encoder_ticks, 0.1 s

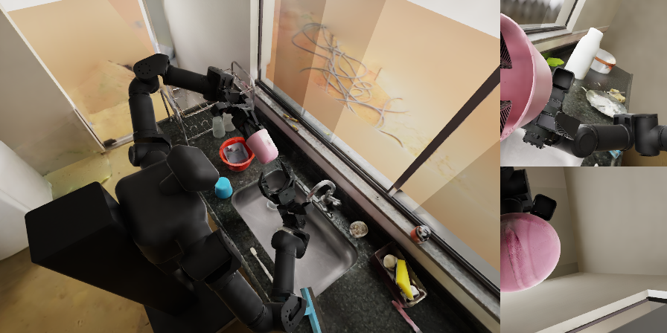R joints -21 -49 42 -115 -83 -21 51, 366 -33 429, 5 77 64, 99 6 -15, 95. L joints 27 124 31 -114 48 -42 -27, 367 16 469, 0 -94 -34, -50 29 -81, 31. Camera -12 -460 1181, 33 49 -81, 83 -56 0
1814,1490,2531,735,1108,1804,2628,95,2360,3454,2403,756,2594,1567,1737,31

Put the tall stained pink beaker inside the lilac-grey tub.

1815,1485,2530,731,1104,1806,2626,94,2348,3452,2401,755,2601,1570,1726,73
